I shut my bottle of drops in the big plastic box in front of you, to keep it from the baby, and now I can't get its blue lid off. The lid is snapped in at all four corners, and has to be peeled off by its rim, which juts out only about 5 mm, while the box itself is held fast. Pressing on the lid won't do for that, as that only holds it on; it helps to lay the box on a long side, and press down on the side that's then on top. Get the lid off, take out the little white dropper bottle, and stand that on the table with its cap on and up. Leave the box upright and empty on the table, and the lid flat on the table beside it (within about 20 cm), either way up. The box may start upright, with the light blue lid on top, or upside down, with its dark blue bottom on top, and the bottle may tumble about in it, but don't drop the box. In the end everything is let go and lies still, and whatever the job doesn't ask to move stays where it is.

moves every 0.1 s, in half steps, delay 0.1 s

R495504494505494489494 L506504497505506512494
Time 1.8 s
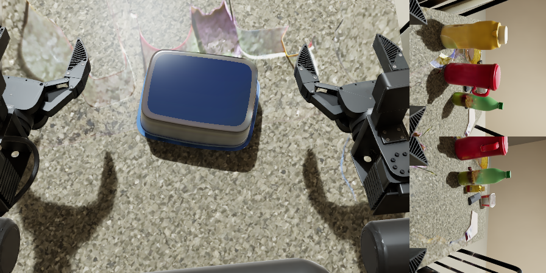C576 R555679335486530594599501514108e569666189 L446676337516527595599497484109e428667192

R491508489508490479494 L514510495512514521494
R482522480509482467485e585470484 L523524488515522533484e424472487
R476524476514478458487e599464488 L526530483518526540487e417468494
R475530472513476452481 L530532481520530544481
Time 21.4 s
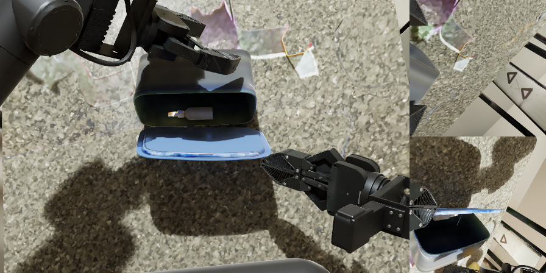C576 R526691286427556540503445583002e631603221 L515692333578563509547452426104e417643267

R509500465529498489499 L500458502535504492486
R518504476533498487499 L498460502535504492483
R516510474533496487499 L500460502535504492488
R513520473531498487499 L500462500534504495483
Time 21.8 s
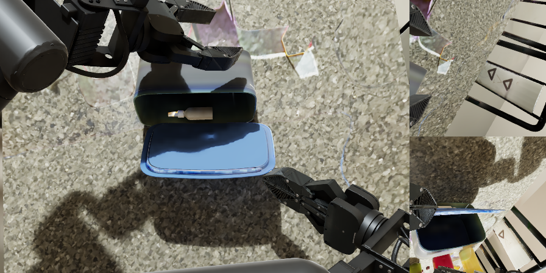C576 R528691281431550553497425566002e631602220 L515683335581554523543472414083e409645260

R513528473531498487499 L500462498534504497488
R511534471531498487499 L493472489536502498483
R516538474531498487499 L486480479536502500488
R515542472531498487499 L478496462534504503482
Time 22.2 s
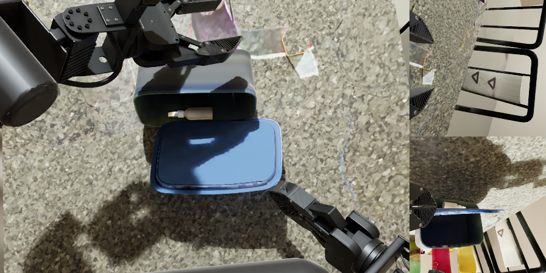C576 R531695277434541563487411545002e630608216 L514675336582544535541495409065e402646253

R518546474533498485499 L474500456534502503487
R516560474517500484499 L473508450533502505481
R518572476502500484499 L473506450533504507487
R516570482494500484499 L473504452533504507484
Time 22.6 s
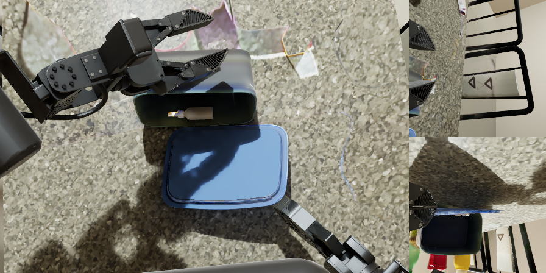C576 R533705272437536569477407528002e628618209 L508673329582536545540521411045e393644242

R517574484486500485499 L471504453533502507490e466490445
R511556493491500493498 L471506451533502509492e469486447
R506540499 L469504453533502511500
R506518497498502498514 L469504453531502513500
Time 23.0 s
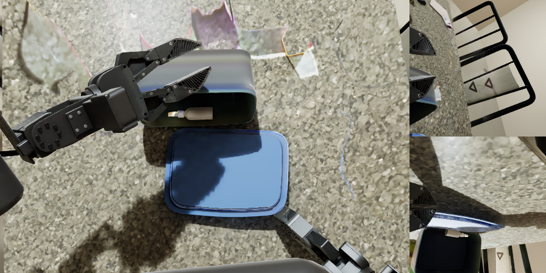C576 R535716270439544566471410532003e626623207 L502673321580527553537547420032e386641232

R508498495500502498509 L471504451531502513500
R527488487500500498511 L471502453531502513500
R544488478500500500506 L471504451530502515500
R554482501500500498517 L476504458523502514500
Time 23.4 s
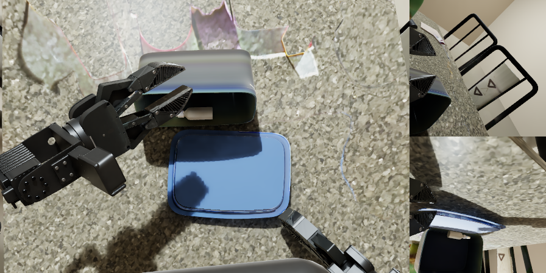C576 R539716268440544567471410533013e627620208 L496672313578521558530569434031e380634226

R553476525498500498515 L480504464519504510500
R552466541500498500511 L481504470519502510500
R535476531 L488506479511500507500
R516490517 L490516485515502511500
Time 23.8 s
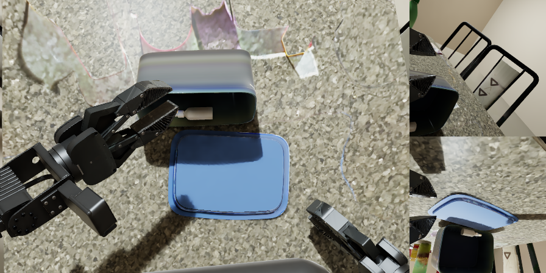C576 R549711271440545566471411534029e630610213 L492672306578518560524580446031e376629222

R500496504 L485526491526504518500
R500498504 L486542499526502520500
R500498504 L493542507522502516500
R502500504 L497536508515502513500
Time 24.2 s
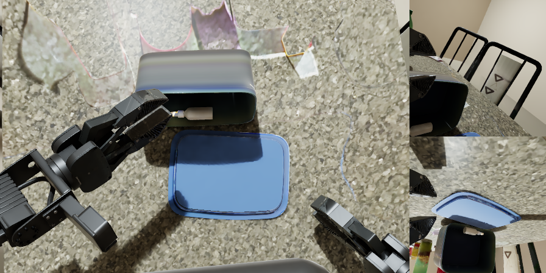C576 R550710272440545566470411534029e630609214 L490677306577516562513591461031e376630222

R502500504 L497520506507502507500
R500500504 L498514504507500507500
L498516504511500507500
L498518504509502507500
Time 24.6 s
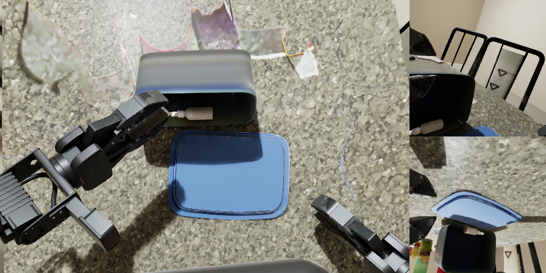C576 R550710273440545566470411534029e630609214 L489681307577516562507594468031e378632222

L496518504507502507500
L499514506507500505500
L499516506507500505500
L498514504507500505500
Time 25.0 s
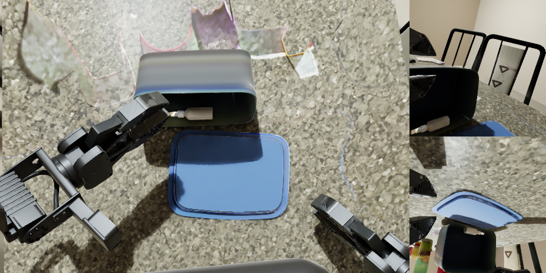C576 R550710273440545566470411534029e630609214 L489685308577516562502596473031e379634222

L498508504
L498502502
hold
hold
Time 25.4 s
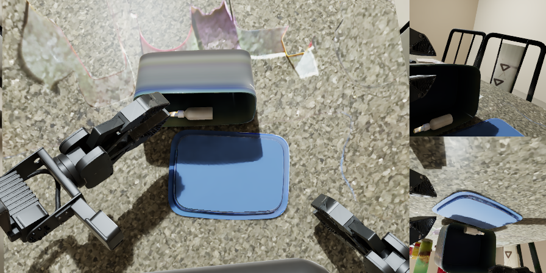C576 R550710273440545566470411534029e630608215 L489686308576516562500597475031e380636223

hold
R503494508497504494500 L525506526
R506490518495508490500 L551512549502498502500
R505482526493512489500 L553508547504498500481
R505480532490514485500 L540506536502500500481
R504476536490514485500 L520506518500500502474
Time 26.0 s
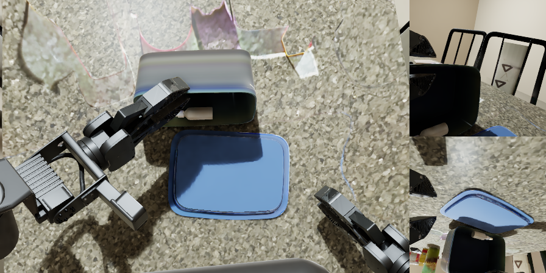C576 R552709277449553568465415540029e631606216 L497688316576515563500597476022e386643226

R504474538488514485500 L507500505500500500483
R506474538488514485500 L500502500498500500492
R504470540489514487500
R504472540487514487500 L502490504492498499500
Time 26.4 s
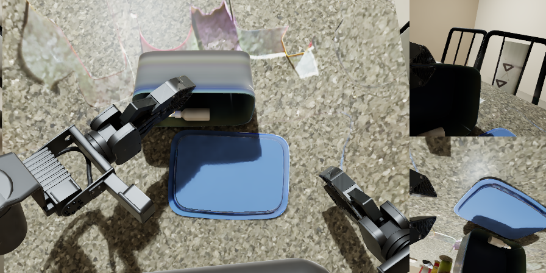C576 R554705284463565567460424552029e631603218 L499688317576516563500597476003e388645228

R504470544487514487500 L505482508486496497500
R503470546485514489500 L508476517471492493498
R503468546485514491500 L511474527459488490498
R499470550485512491500 L513476533455488490498
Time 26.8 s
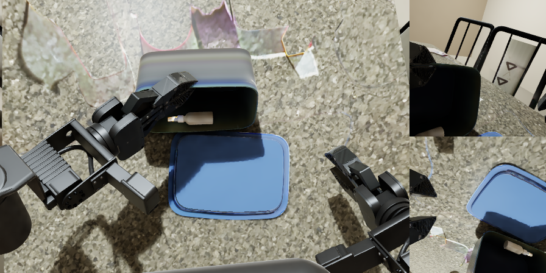C576 R557701291477576560459436565029e631605219 L500687319573525563504591459003e388645229

R493474553483510492500 L513480535455488490498
R490474557483510494500 L510488537457486490498
R490476561483510492500 L510494537457486490498
R490476561483508492500 L510502537457488490498
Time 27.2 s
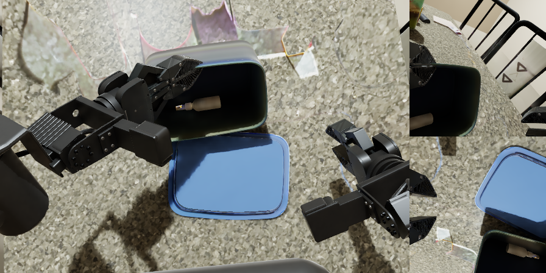C576 R557698300488587549460451578029e628616220 L502687325570543558514571431003e392648233

R488476561485508493500 L508504539457488490498e545528532
R490476561483506492500 L504516540455486490498e550526533
R488480557481506492500 L504518540455484488498
R490478557483506492500 L502524538455486490498
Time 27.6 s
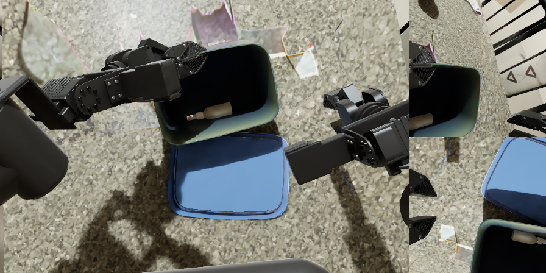C576 R556695310497594535462467586029e620632229 L503691331568556546525542413003e401652240

R489482551483504492500 L502526538455486490498
R491484547485502491500 L492530545444492483498
R492484543487502491500 L485532552431496477498
R493488535489502491500 L474536561427494475498
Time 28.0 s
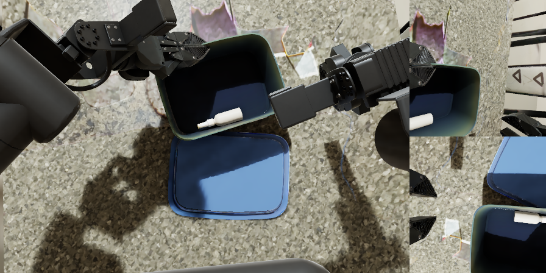C576 R555692318505597522463481591029e612637243 L504699337572564525532501405003e411653251

R493490531491502493500e479480556 L481542556427496473498
R494492525491502493500e485472554 L492506525489496495498
R500492518495502494500 L498486504521496508498
R497496514496502496500 L515460468544504514498
